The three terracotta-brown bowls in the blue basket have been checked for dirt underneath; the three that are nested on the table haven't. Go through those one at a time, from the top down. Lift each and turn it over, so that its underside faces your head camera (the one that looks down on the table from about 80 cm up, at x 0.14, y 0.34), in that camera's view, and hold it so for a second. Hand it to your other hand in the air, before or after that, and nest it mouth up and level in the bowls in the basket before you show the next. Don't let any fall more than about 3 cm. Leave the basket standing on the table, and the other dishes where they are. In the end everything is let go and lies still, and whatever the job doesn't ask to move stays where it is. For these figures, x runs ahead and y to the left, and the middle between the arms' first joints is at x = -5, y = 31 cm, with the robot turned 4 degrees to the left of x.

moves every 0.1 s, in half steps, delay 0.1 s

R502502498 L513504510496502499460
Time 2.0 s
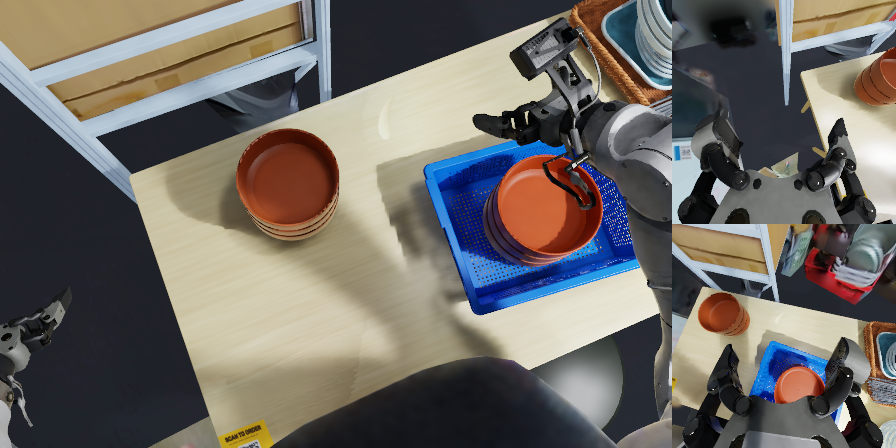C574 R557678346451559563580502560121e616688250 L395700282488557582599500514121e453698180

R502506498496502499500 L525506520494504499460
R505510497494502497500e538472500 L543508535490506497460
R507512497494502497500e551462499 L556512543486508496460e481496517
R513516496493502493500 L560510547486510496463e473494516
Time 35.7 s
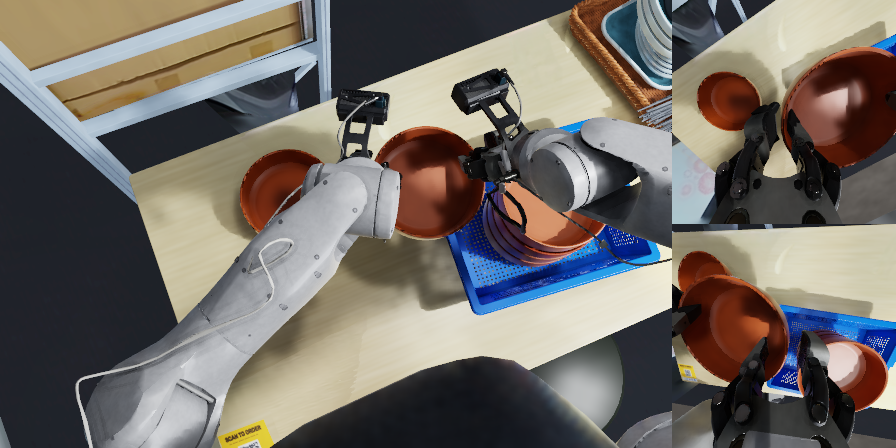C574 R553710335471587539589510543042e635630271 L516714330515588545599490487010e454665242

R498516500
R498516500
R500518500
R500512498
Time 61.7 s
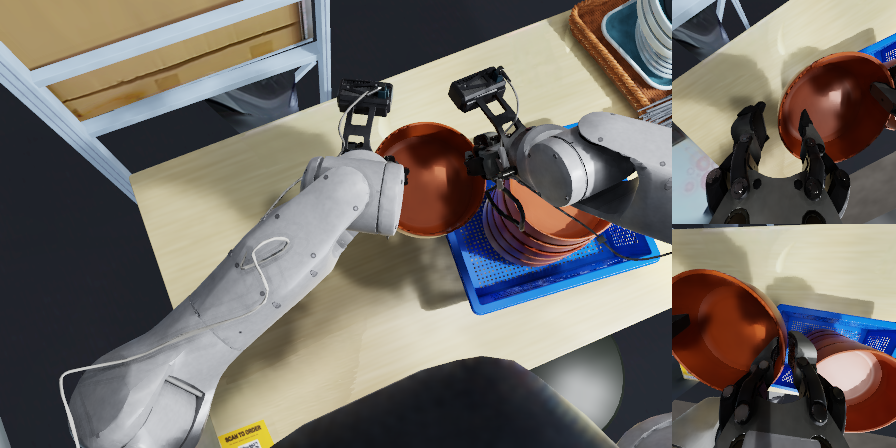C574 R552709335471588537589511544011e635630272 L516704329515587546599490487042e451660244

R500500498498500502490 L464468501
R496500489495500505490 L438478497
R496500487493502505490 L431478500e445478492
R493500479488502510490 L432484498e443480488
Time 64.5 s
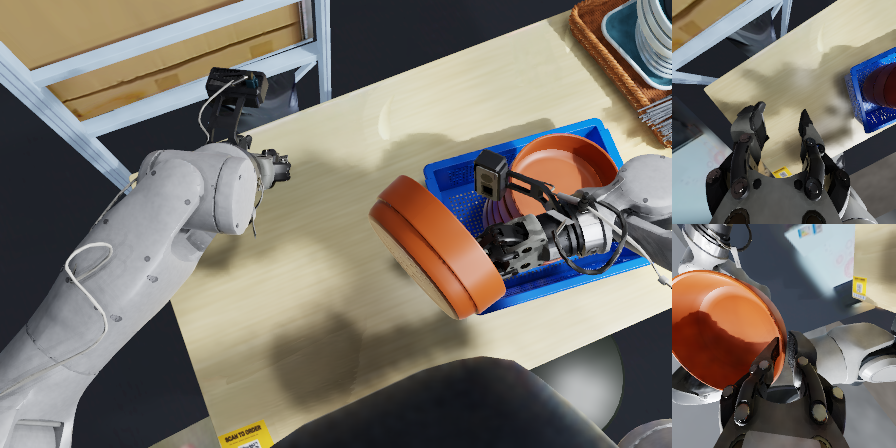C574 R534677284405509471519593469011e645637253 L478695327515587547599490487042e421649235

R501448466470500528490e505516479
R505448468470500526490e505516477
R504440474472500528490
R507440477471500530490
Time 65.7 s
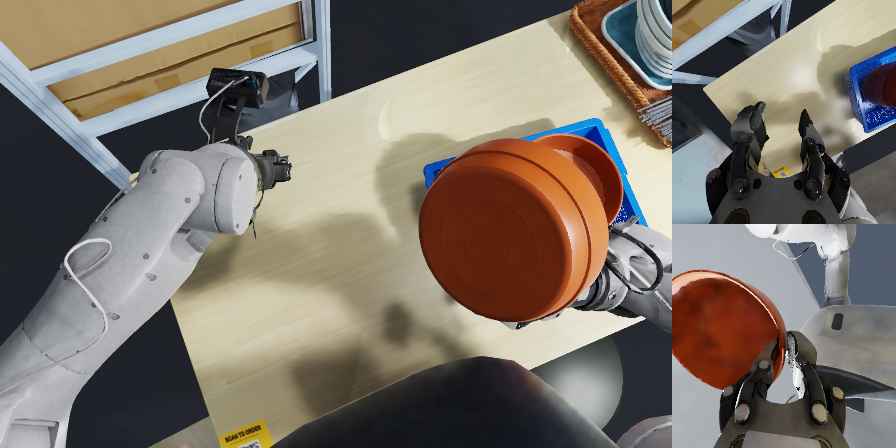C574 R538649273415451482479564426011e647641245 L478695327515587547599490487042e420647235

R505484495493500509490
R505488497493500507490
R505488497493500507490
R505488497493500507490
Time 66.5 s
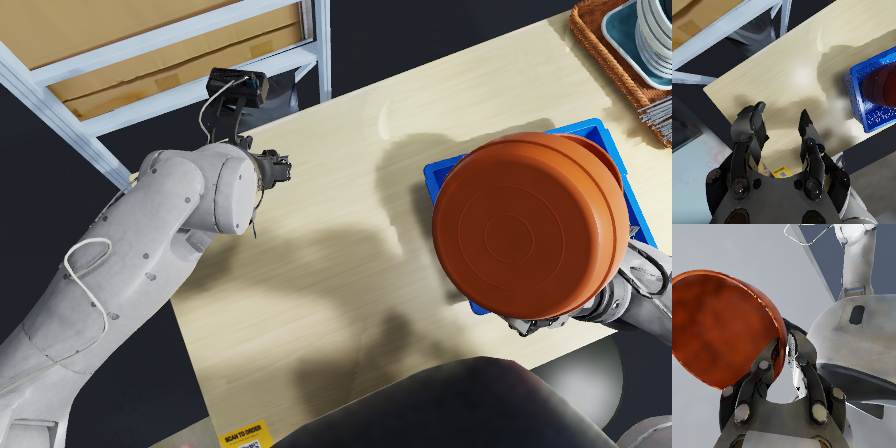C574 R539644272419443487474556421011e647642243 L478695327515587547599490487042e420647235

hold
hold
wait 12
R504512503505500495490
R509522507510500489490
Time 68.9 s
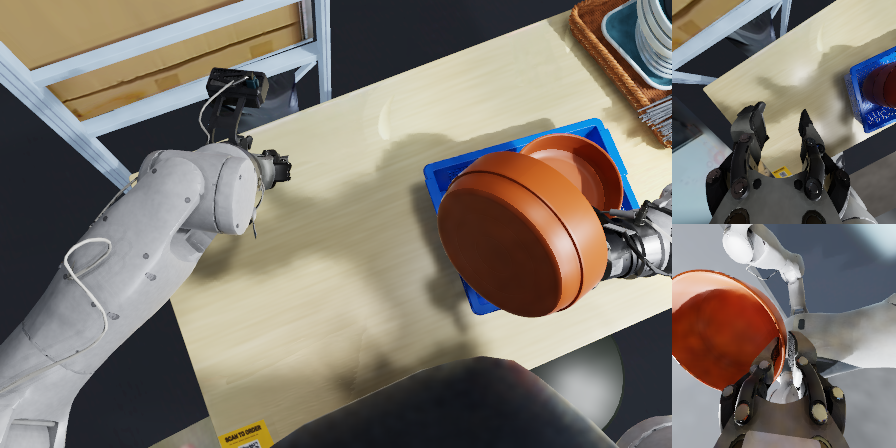C574 R548664279406484471503583444011e648643238 L478695327515587547599490487042e420647235

R537544540528502472491
R539544540528500472490
R543544541526500472491
R543542541526500472491
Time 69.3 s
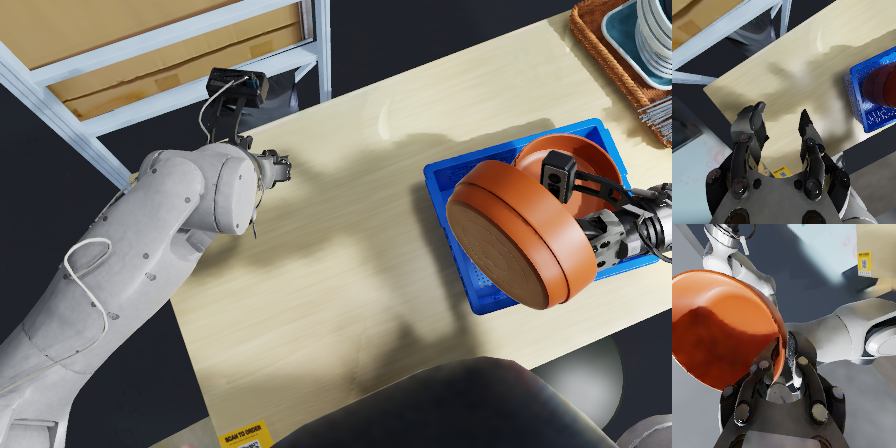C574 R556674286405511470522590462011e648643238 L478695327515587547599490487042e420647235

R542538543529500470491
R542536543529500470491
R544534545526498472491
R546534545526498472491
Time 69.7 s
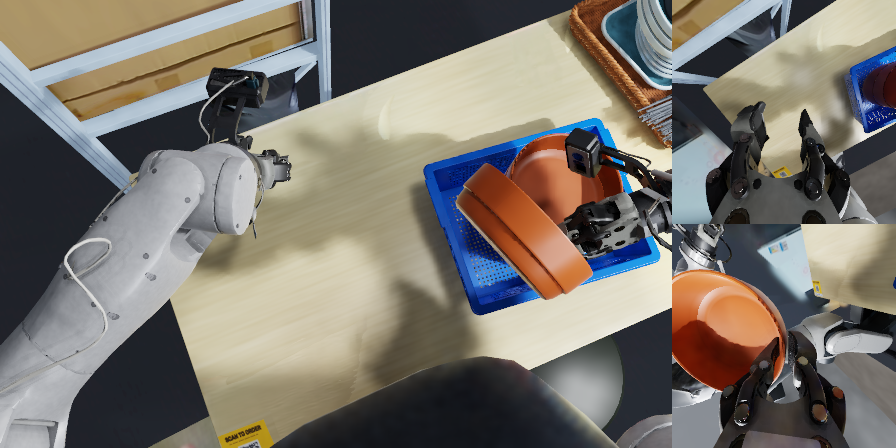C574 R565683293411536474542588479011e648642238 L478695327515587547599490487042e420647235

R548530547529498470491
R548526547528500472491
R546524547526500472491
R547524549526500472491e501488508
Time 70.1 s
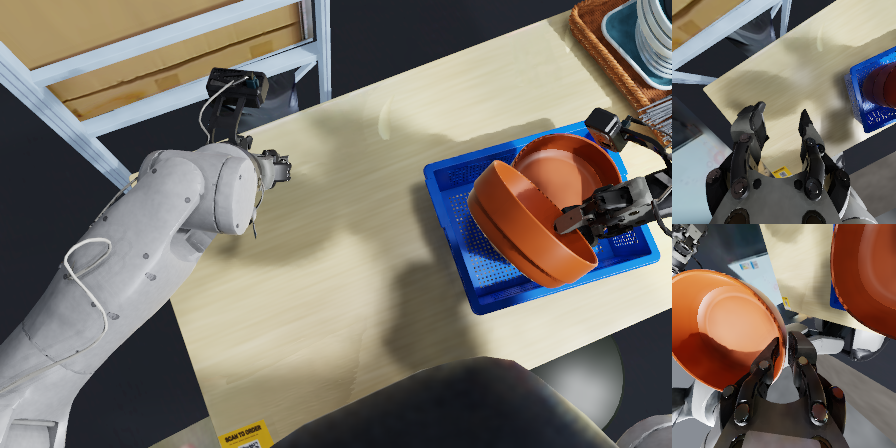C574 R575690302421559482561579496011e648642240 L478695327515587547599490487042e420647235

R547520549528498472491
R550520548527498470491
R548516547527498470491
R545512549526498472491
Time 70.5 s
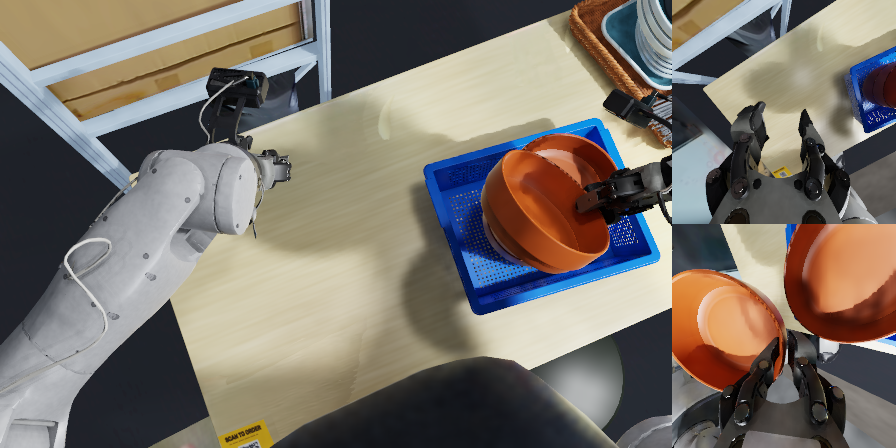C574 R586695311437577494576564511011e648640240 L478695327515587547599490487042e420647235

R546510547526498472491
R546508547528498472491
R544504545528498472491
R541504540524498475491e499514496
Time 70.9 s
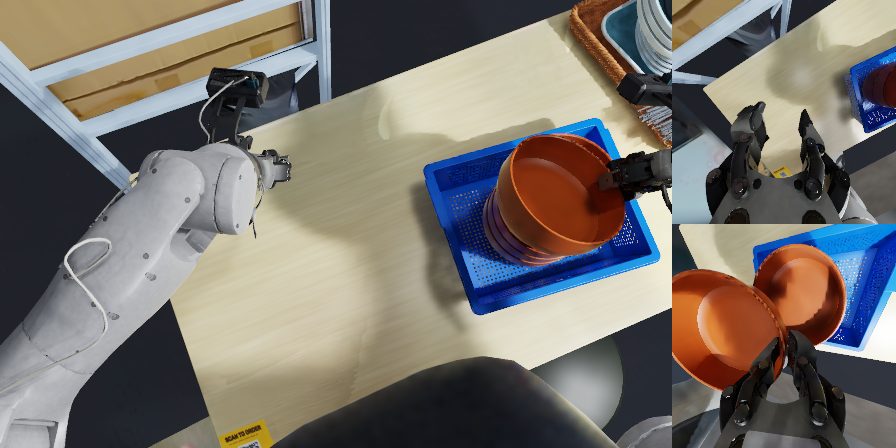C574 R596698321455589510588542523011e648640240 L478695327515587547599490487042e420647235

R526500526515498484491e498516498
R519496523514500488491
R521496525514500486491
R519498521514500488491
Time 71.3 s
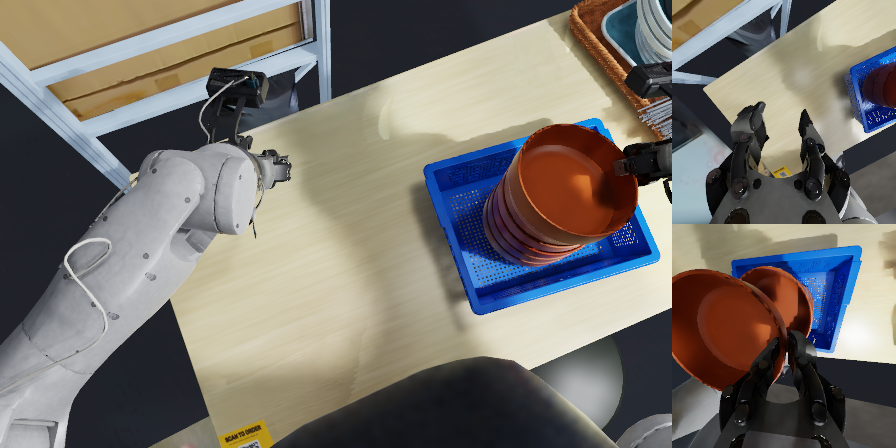C574 R602699327467592520592527528011e648642240 L478695327515587547599490487042e420647235

R515498518512500490491
R512500514507500491491
R510498512507500493491
R508498511507498495491
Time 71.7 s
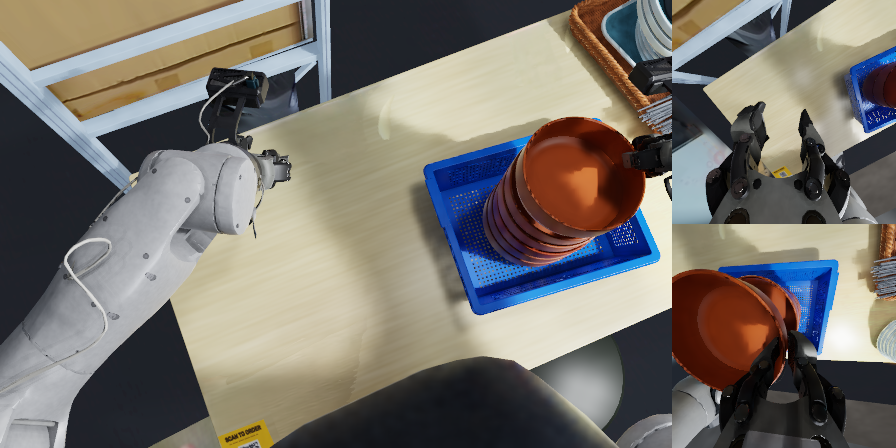C574 R605699330474593526594518529011e648642239 L478695327515587547599490487042e420647235

R508498511507498495491
R510498512505500493491e498512500
R509498509505500495491e498512500
R501496506
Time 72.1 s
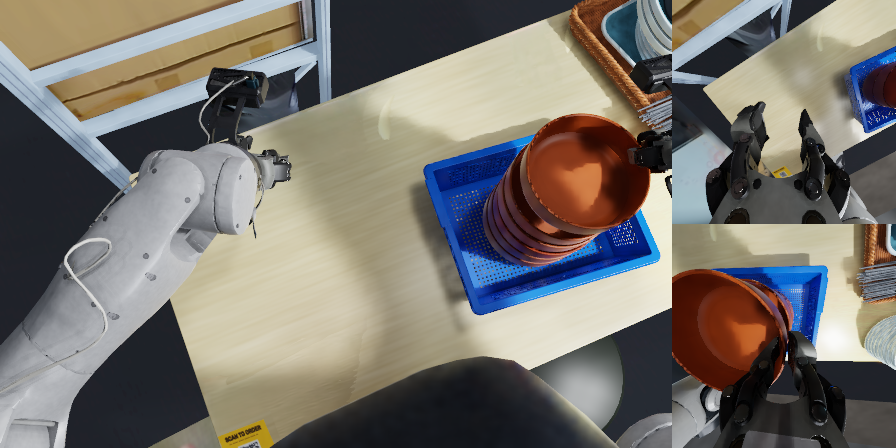C574 R607699331478593529594512530011e648643239 L478695327515587547599490487042e420647235

R499498504
hold
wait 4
R500510500
R500518500
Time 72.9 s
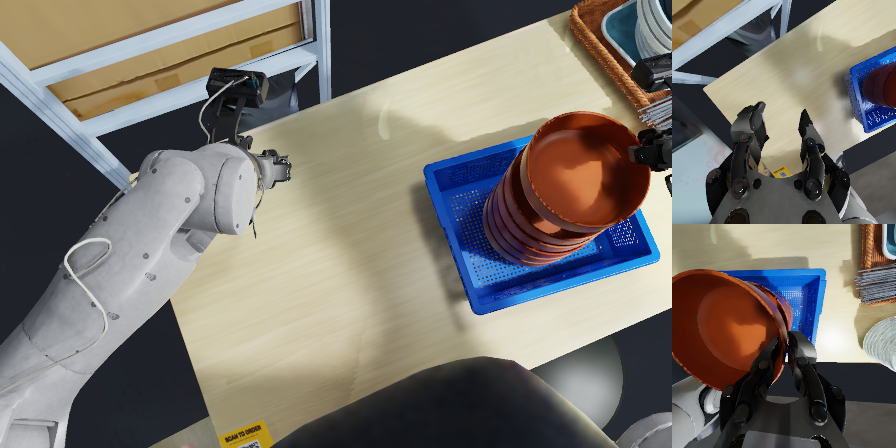C574 R607698332478593531594512531011e648643239 L478695327515587547599490487042e420647235

R500530498
R500532498
R501528496500500498491
R501522496
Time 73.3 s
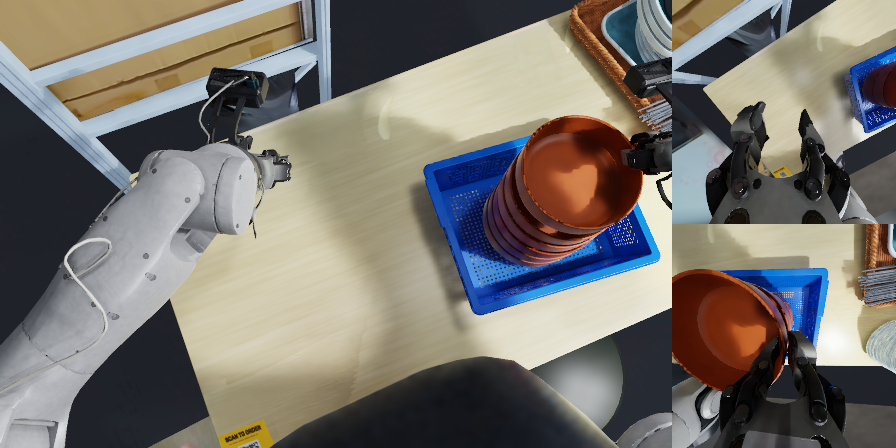C574 R607703332478592531594512531011e648643239 L478695327515587547599490487042e420647235

R499520496
R501514496
R503512496
R502512498
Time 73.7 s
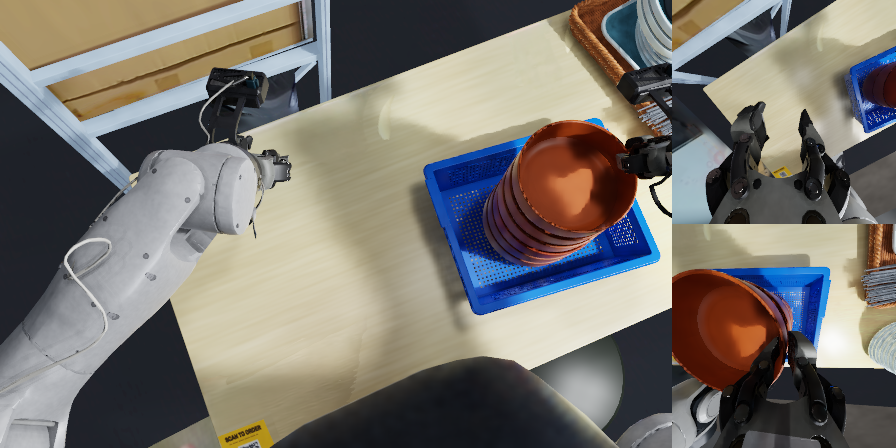C574 R607706332478592532594511531011e648643239 L478695327515587547599490487042e420647235

R502516498
R502516498
R502510498500500498533
R500504498500500498533
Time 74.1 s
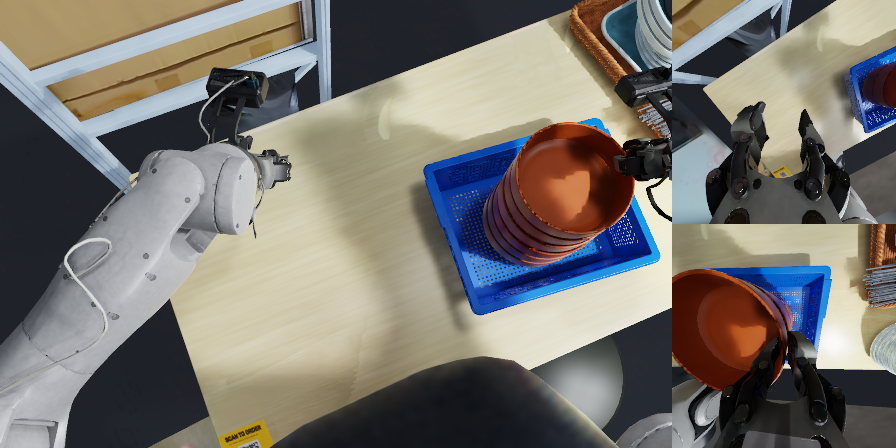C574 R607708332479592532594511531013e648643239 L478695327515587547599490487042e420647235

R500502498498500500526
R500502498498500500508
hold
hold
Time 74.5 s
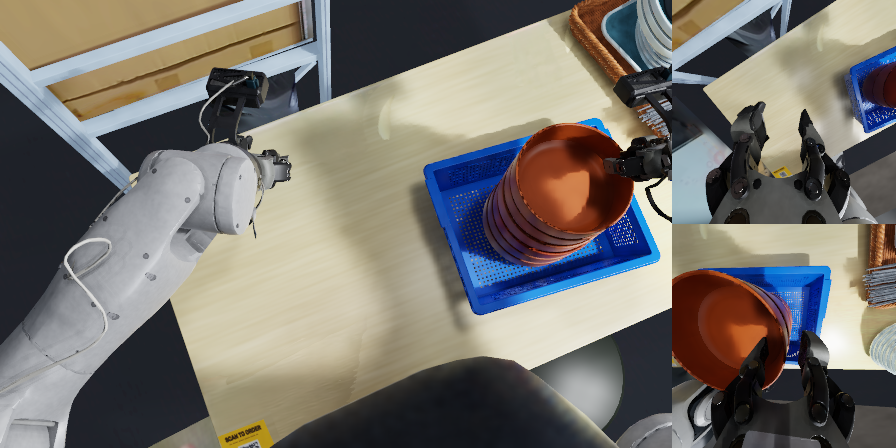C574 R607708332479592532594511531042e648643239 L478695327515587547599490487042e420647235

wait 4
R500480498
R500460498
R499422504
R501396506
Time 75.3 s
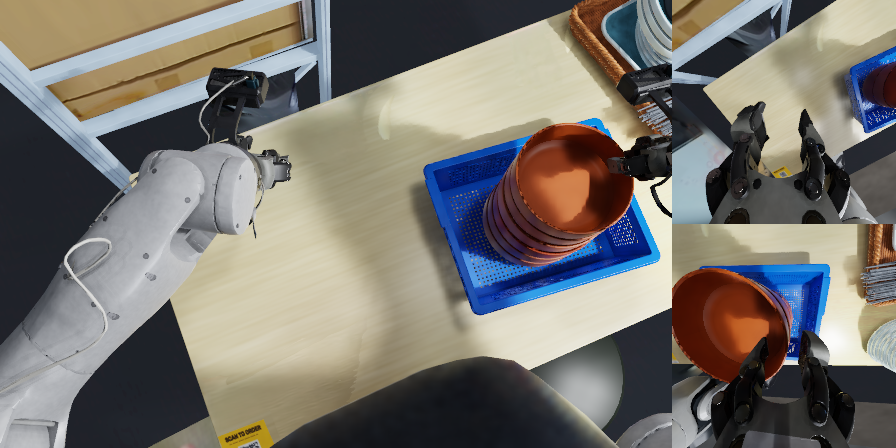C574 R607703331480593530594511531042e648643239 L478695327515587547599490487042e420647235

R499406508
R499430508
R497464504
R499484506
